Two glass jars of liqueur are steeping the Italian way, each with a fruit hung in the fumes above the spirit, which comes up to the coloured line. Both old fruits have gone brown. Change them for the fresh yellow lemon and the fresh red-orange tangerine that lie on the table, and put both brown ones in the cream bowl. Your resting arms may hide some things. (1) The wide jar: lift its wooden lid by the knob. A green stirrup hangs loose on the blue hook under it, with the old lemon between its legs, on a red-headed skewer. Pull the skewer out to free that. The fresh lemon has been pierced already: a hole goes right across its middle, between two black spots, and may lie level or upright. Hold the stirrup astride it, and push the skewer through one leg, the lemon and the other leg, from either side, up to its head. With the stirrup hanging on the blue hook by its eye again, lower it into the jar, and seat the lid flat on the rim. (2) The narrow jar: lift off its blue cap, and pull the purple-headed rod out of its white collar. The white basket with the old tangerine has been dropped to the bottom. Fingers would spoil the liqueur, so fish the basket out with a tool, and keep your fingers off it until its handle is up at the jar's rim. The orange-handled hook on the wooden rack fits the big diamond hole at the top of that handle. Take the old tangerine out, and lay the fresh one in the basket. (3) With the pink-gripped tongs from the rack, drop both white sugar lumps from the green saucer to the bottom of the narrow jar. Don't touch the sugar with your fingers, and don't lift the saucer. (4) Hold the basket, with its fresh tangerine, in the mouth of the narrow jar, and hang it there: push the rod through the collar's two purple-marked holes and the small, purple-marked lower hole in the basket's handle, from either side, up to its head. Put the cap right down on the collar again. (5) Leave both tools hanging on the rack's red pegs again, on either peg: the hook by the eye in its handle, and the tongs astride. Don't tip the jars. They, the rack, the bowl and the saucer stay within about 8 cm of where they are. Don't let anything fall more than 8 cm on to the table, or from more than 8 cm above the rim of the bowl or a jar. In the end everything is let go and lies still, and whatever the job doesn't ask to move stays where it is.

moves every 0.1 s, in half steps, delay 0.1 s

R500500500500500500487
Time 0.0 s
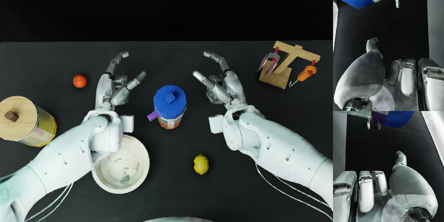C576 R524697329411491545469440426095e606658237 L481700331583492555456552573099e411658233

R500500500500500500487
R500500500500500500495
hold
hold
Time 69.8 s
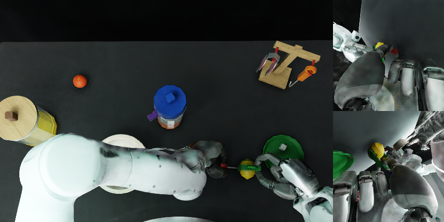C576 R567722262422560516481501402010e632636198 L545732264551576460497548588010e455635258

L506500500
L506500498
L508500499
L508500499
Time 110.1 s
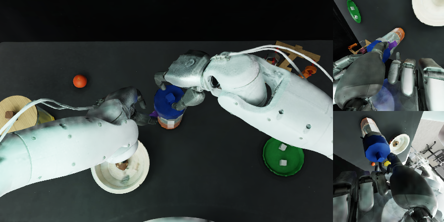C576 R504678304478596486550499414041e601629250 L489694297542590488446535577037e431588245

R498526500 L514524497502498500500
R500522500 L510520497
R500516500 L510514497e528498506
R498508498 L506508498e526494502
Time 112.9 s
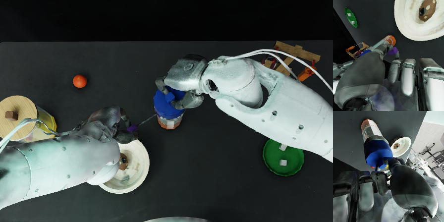C576 R504684304478596486552499415016e600631251 L478699286542590489445535576014e434582242

L485498491
L479500487
L477500485
L485500491
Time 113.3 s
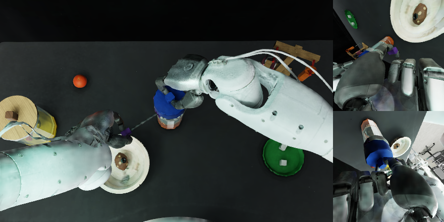C576 R504684304478596486552499415016e600631251 L474699284542590489445535576014e432581240

L485500491
L479500487
L479500487
L485500491
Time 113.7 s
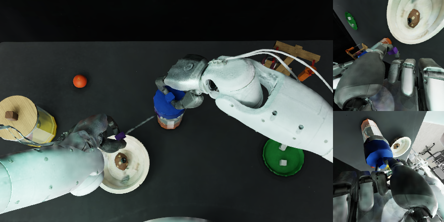C576 R504684304478596486552499415016e600631251 L470699281542590489445535576014e430580239

R500492500 L492500498
R500484500
R500484500
R500486498
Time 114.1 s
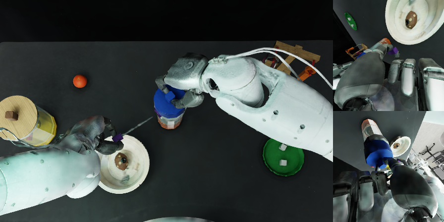C576 R504682305478597486552499415016e601630251 L469699281542590489445535576014e429579238

R498486498
R498486498
R498488498
R500488500
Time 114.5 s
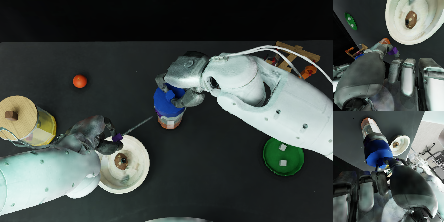C576 R504680305478597486552499415016e601629251 L469699281542590489445535576014e429579238

R500488500
R500490498
R498490498
R498492498
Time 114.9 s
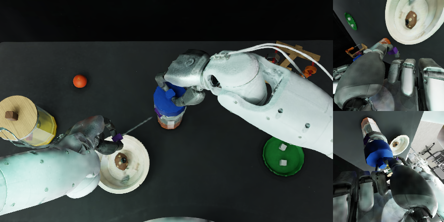C576 R504678305478597486552499414016e601628251 L469699281542590489445535576014e429579238

R498492498
R500492498
R500492498
R498492498
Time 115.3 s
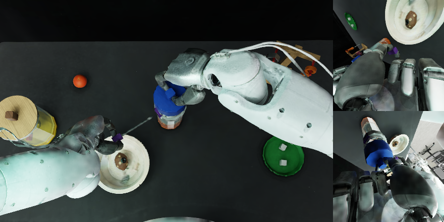C576 R504676305478597486552499414016e601628251 L469699281542590489445535576014e429579238

R498492498
R500492500
R500492500
R498490498 Le490504497
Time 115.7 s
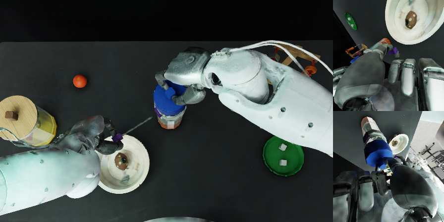C576 R504675305478597486552499414016e601627251 L469699281542590489445535576014e429580238

R498492498 Le490504497
R498496498
hold
hold
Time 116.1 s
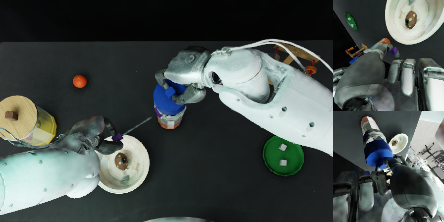C576 R504674305478597486552499414016e601626251 L469699281542590489445535576014e428580238

hold
R500468498
R500436498
R500424502
R500426500
R500426500
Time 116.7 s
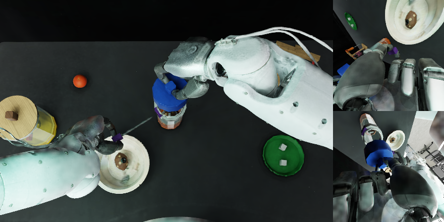C576 R504661304478597486552499415016e601622251 L469699281542590489445535576014e428580238

R500426500
R498458500
R498490500
hold
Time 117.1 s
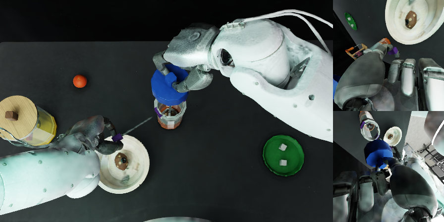C576 R504650304478597486552500415016e600618251 L469699281542590489445535576014e428580238

hold
L494508508e504506506
L476530527506502502490e515520523
L453560549514506505490e529542544
L436582562521512509490e542564559
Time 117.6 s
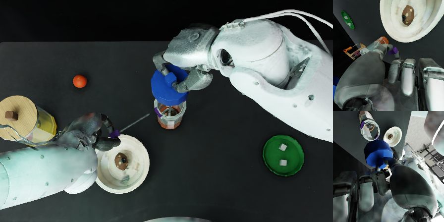C576 R504650304478597486552499415016e600618251 L465704285541591492446531578014e430584242

L432590560525522516490e552580563
L441592552525532518490e557590558
L457586539523542517490e555594548
L479574523517546515490e548588535
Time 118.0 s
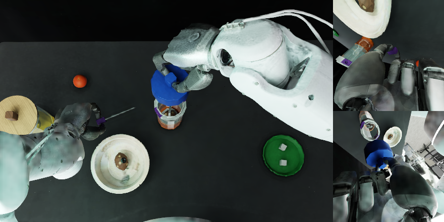C576 R504650304478597486552499415016e600618251 L452722298531595503460510591014e440600253

L495558512511540511490e539570520
L502534504508526506490e523544511
L502514500504510502490e510518505
hold
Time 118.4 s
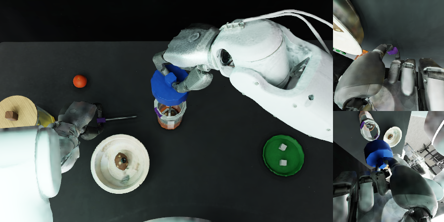C576 R504650304478597486552499415016e600618251 L450732301525597504482500598014e447613258

hold
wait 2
R500502506e498504502
R497512522502502504490e494518506
R494524540505504508490e489536509
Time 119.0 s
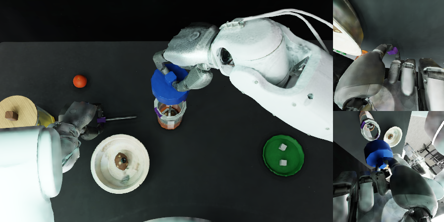C576 R504650306477596486552500414016e600620251 L450732301525597504482500598014e447613258

R493540556507506508490e485554511
R496558566507506510490e479570511
R502578570507508510490e478582507
R512600569507512508490e476590500
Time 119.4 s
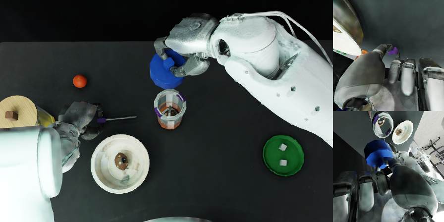C576 R503661319470595493547508412016e596632253 L450732301525597505482500598014e447613258

R520620561504512506490e474596492
R531638550500512504490e473596484
R538650532498512500490e476592474
R543654513496510496490e478586469
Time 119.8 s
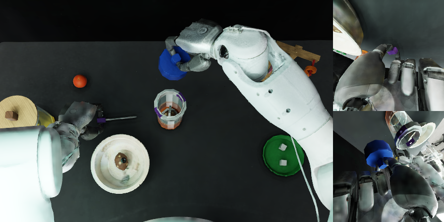C576 R509687331467594499538512408016e591651251 L450732301525597505482500598014e447613258

R542648497492508496490e480574467
R539630484492508496490e484560469
R529600482494506496490e488544473
R517558487e491526485
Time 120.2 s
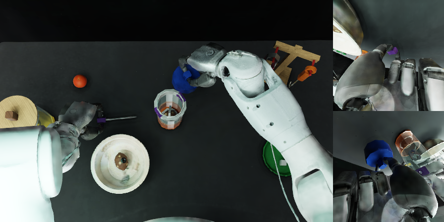C576 R518717330470595496532506406016e587665245 L450732301525597505482500598014e447613258

R504520494e496508496
hold
hold
hold
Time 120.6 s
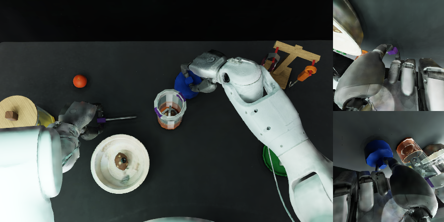C576 R519722329471596495532505405016e586668243 L450732301525597505482500598014e447613258

hold
R500506502 L500504498
R500512500498500498490 L500510498
R500516498 L500514500
R500516500e501488508 L500516500e470512498
R498510500e503488508 L500510500e470506498
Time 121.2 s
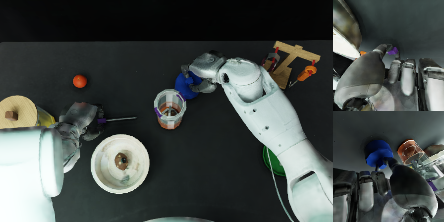C576 R519724329471596495532504405016e586668243 L450735300525597504483500599014e447615258

hold
R500500500500500500530 L500500500498500500522
R500500500500500500530 L500500500498500500522
R500500500500500500522 L500500500500500500516
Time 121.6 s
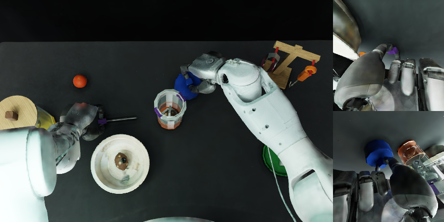C576 R519725329472596495532504405029e586667244 L450735300525597504483500598021e444616258

hold
hold
hold
hold
